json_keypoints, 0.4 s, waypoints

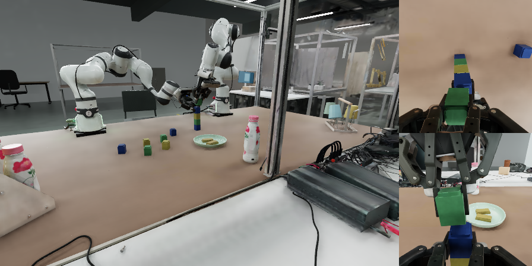R 297 81 135, 96 0 -29, 0 -100 1, 32. L 307 91 188, -29 -9 -95, 1 -100 9, 32. Camera 1441 -610 386, -81 51 -29, 53 85 0
{"right": {"points": [181.8, 80.8, 169.4, 296.6, 107.1, 134.7, 296.8, 55.2, 135.0]}, "left": {"points": [342.5, 101.8, 302.4, 307.6, 64.9, 190.6, 307.1, 116.6, 185.8]}}

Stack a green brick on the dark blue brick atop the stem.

{"right": {"points": [182.9, 80.8, 165.7, 297.6, 91.6, 130.7, 297.7, 71.6, 130.7]}, "left": {"points": [345.7, 98.1, 303.1, 309.7, 76.1, 190.3, 309.4, 96.4, 188.3]}}
